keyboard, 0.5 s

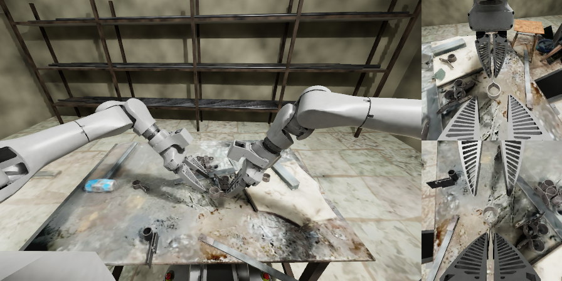R 64 482 440, -45 89 10, 21 -1 98, 11. L -30 447 461, 65 74 -14, -21 0 -98, 61. Base. Camera 589, 0 51 86, 100 1 0

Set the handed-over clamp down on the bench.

R> x11 L> d30 f26 s7
